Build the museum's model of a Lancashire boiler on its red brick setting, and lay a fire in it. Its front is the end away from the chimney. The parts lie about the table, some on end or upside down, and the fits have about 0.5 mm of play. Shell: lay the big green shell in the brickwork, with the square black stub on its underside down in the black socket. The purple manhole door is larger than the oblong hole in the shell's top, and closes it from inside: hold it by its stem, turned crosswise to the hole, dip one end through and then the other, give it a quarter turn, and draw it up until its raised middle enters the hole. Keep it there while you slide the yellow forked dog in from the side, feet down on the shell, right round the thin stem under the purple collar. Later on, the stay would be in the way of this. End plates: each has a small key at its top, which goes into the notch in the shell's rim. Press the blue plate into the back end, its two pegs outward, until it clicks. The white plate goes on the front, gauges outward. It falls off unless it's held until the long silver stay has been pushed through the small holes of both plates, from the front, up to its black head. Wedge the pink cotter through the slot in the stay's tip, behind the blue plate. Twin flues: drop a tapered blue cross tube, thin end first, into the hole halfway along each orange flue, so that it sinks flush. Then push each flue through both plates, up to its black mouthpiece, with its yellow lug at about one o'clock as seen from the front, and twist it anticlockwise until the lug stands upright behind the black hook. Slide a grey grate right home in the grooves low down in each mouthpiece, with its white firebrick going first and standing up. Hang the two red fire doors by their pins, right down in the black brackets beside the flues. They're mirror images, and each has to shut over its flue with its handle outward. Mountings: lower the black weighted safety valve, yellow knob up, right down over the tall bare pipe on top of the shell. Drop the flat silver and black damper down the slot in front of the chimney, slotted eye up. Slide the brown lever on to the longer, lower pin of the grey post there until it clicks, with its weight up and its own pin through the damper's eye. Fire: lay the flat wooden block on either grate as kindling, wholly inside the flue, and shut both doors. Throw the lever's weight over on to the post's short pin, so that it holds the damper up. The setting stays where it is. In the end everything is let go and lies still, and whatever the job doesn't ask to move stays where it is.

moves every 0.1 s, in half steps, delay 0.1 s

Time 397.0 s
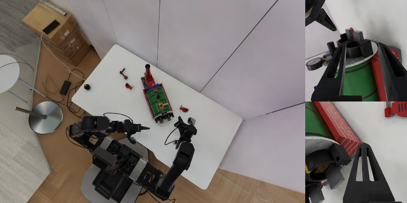C575 R549812303491552585581554476000 L493804280588547501453588508039

R549532523483500440500
R548530524481500444500
R533526521487500462500
R519520519492500479500
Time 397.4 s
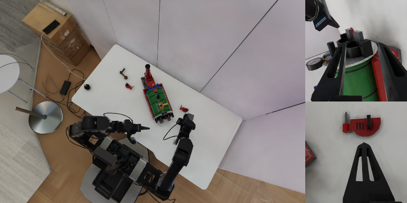C575 R559818307516560578594514470000 L493804280588547501453588508039

R511514512496500491500
R504508509
R501504504
R500502500
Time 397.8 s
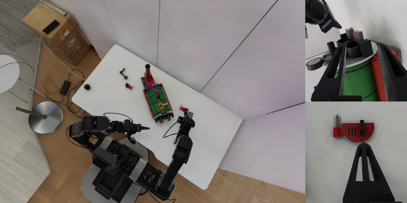C575 R562820310520561577595507470000 L493804280588547501453588508039

hold
hold
R503512510500498500527
R504524522499498498527
R507532530498500501520
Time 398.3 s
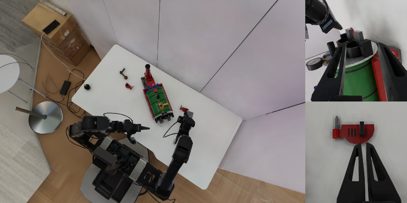C575 R562821311520561577595506470015 L493804280588547501453588508039

R507532532
R507524530
R506520525
R505516521
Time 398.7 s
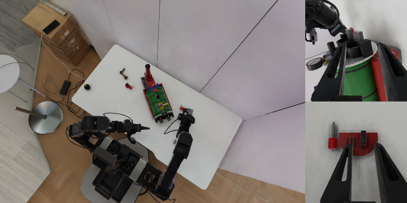C575 R563827316519561577595506471026 L493804280588547501453588508039

R506514518
R503510515
R503506510
R501502504
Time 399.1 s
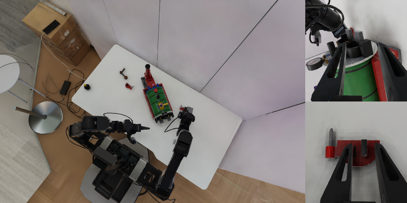C575 R564829320519561577596506471026 L493804280588547501453588508039

hold
hold
hold
R500500500500502500473
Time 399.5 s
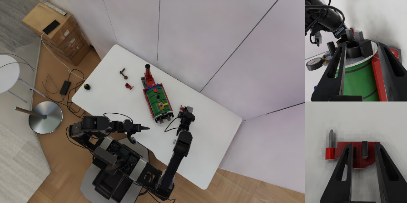C575 R564829320519561577596506471026 L493804280588547501453588508039

R500500500500500500473
R500500500500500500486
hold
hold
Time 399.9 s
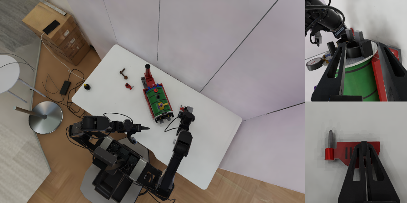C575 R564829320520561577595506470006 L493804280588547501453588508039

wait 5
R500480503501500502495
R500458503504502505495
R493442498503512520495
R486430495503522535495
R479428488500530547495
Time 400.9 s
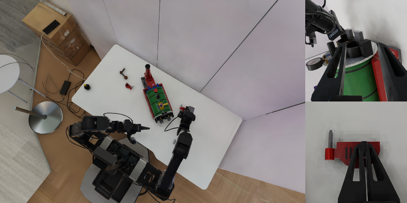C575 R563824319518564575592516464006 L493804280588547501453588508039

R475430483499532553495
R472434479498534554495
R473440473496538552495
R470444470495538554495
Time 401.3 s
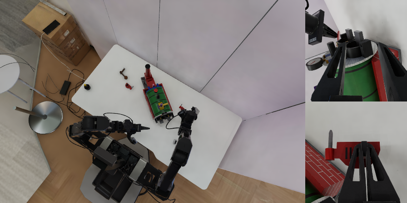C575 R558812314511571570567547443006 L493804280588547501453588508039

R467446469494538552495
R467452469491538552495
R466456471491538552495
R464466472489538553495
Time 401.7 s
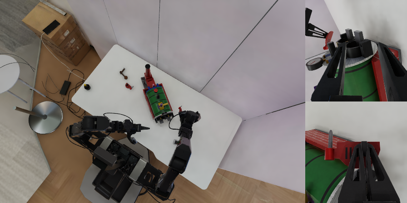C575 R552804308501577564526561425006 L493804280588547501453588508039

R461472474488538554496
R459478475486538555496
R459482478485538553496
R460484480482538553496
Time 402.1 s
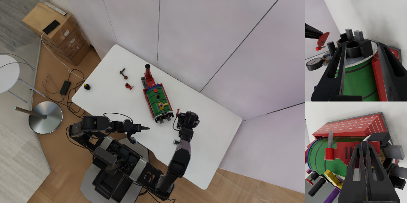C575 R544800302487581558479554419006 L493804280588547501453588508039

R459486481481536551496
R460484480478534548496
R460482480477534547496
R465482483479532543496
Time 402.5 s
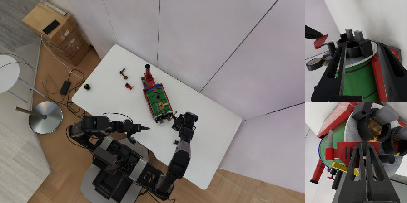C575 R536798298471581551441527424006 L493804280588547501453588508039

R469482485482526536496
R480508490485518523496
R488530494491510514496
R494538495495504506496
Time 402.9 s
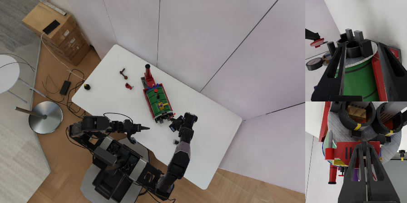C575 R532796296462579548425504434006 L493804280588547501453588508039

R495540494495502504495
R498526497
R499516498
R499506498
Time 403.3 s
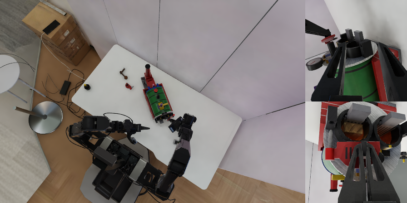C575 R531803295461580546424501435006 L493804280588547501453588508039

hold
hold
hold
R500504500
R500508500
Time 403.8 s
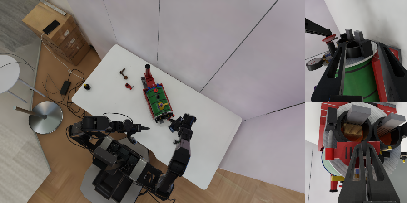C575 R531803295461579546424501435006 L493804280588547501453588508039

R500510500
R500512500501502502495
R500510500
R499510498
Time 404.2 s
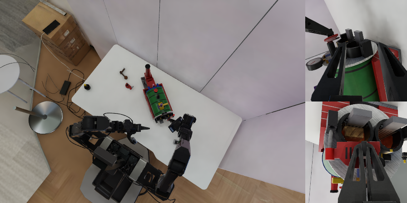C575 R531805295461579547424502435006 L493804280588547501453588508039

R499510498
R499510498
R499512498
R500514500
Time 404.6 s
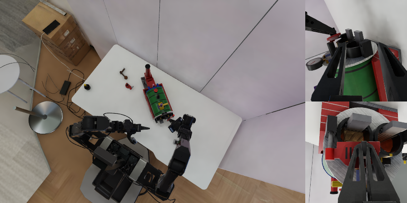C575 R531806295461579548424502435006 L493804280588547501453588508039

R500514500
R500514500
R502514499
R502512499
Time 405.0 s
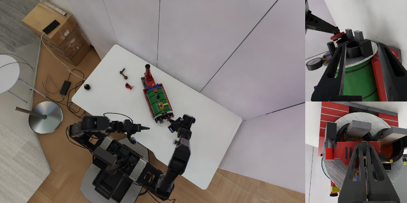C575 R531809295461579548424501435006 L493804280588547501453588508039

R500514500
R500514500
R499514498
R499508498
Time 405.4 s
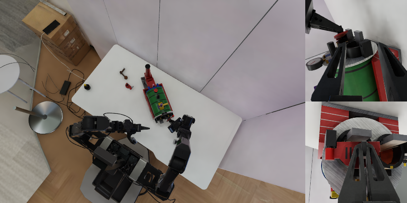C575 R531811295461579548424501435006 L493804280588547501453588508039

hold
hold
hold
R500502500497500500518
R500502500497500500518
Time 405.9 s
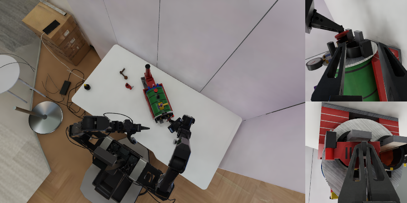C575 R531811295461579548424502435007 L493804280588547501453588508039

R500502500498500501514
hold
R501496502
R501496502
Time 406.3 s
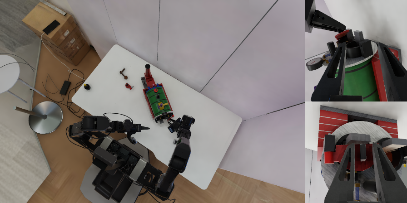C575 R531812295461579547424500435022 L493804280588547501453588508039

hold
hold
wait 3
R496500505
R493498510
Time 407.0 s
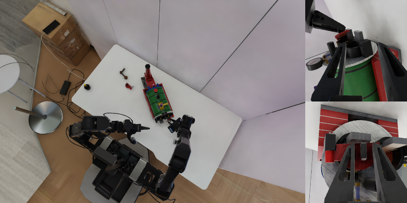C575 R531812295461579547424500435022 L493804280588547501453588508039

R491498512
R488500511
R489502508
R487502509
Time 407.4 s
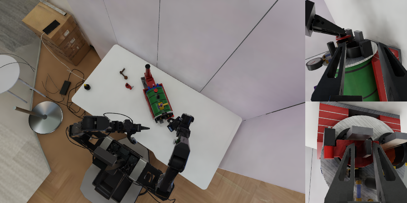C575 R529811297460579547424501435022 L493804280588547501453588508039

R492502506
R497502502
hold
hold
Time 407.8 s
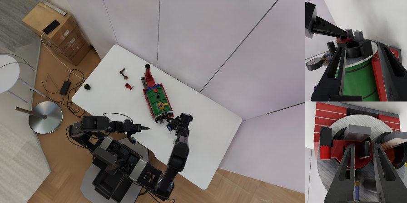C575 R528811297460579547424500435022 L493804280588547501453588508039

R507494490502500499500 L499504516493494500500
R516488478505498496500 L495506531486486501500
R529478459507494490500 L490510560475474503500
R538470447510490483500 L484512579468466507500
R537450443516480471500 L477514594464460505500
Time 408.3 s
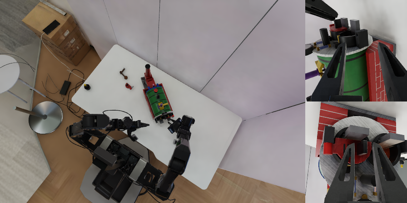C575 R532809293463579548427506432022 L491805288587549506452587490039

R534436442519472459500 L475512598462456503500
R530426443523468453500 L471510599461454501500
R526426444522466452500 L467510597461454501500
R522434439516466451500 L463508595462454498500
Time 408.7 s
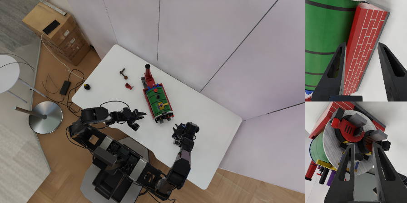C575 R538797283475581553449536422022 L486809306582555518458578453039

R519436439514468452500 L460508594462454496500
R516440434512468452500 L455508590464452495500
R516442431509466448500 L451508588464452495500
R512446429506466448500 L447508584464452492500
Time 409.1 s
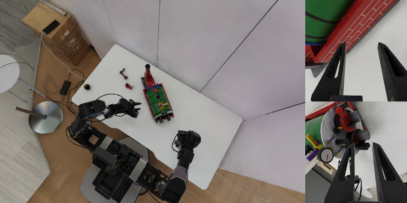C575 R542785271491582556487555417022 L477811323576559528481561423039

R511450427506468448500 L446506585464450492500
R507456422504468448500 L442506580464450492500
R505460419499468448500 L440506577464452489500
R502464419496468448500 L437504574468450487500
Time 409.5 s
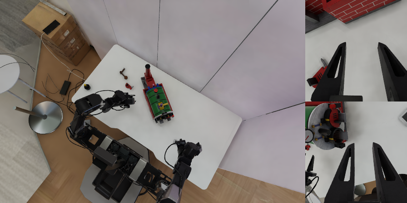C575 R544775257508581558529554421022 L467813338568564537514538408039

R502468419495470446500 L432508573468448487500
R498474417491470447500 L430514567466450488500
R495478416488472447500 L429520565466450488500
R496484421488474449500 L434522561469450485500
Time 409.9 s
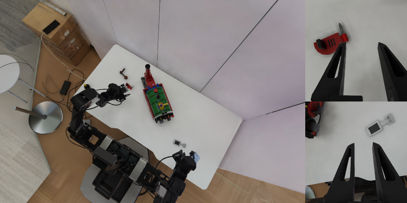C575 R545769242525578558564531430022 L454815351559568543549513414039

R493488423487474452500 L438522558472452486500
R494494442488482467500 L459522542481468491500
R496498461492492479500 L480516530489482496500
R499502481494496489500 L496508515495492496500
